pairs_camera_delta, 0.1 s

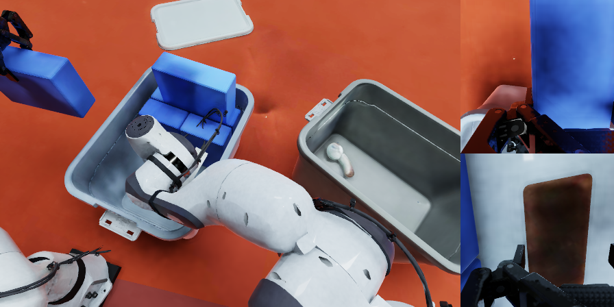R -180 102 847, 7 49 87, -41 81 -42, 88. L -495 -207 587, 0 45 89, 26 -86 44, 71. Camera 855, 0 -46 -89

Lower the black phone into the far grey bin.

R: position x=+1 y=+6 z=+16 rotation rx=+0.0 ry=-0.3 rz=-0.6 | L: position x=+0 y=+0 z=+0 rotation rx=+0.0 ry=-0.1 rz=+0.0 grip=-39
